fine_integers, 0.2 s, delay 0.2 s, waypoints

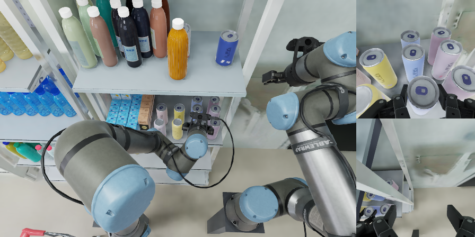R 373 -341 426, 49 1 -87, -2 -100 -2, 88. L 364 -83 132, 72 -11 -69, -15 -99 0, 54. Camera -139 4 983, 53 1 -85, 3 -100 1
37266,-34140,42556,-30237,426,-7912,8760,36371,-8324,13212,28213,-2155,12131,5426

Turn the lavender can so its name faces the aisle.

37266,-34139,42556,-30237,426,-7912,8760,36404,-8302,14448,25818,-8271,10459,1441
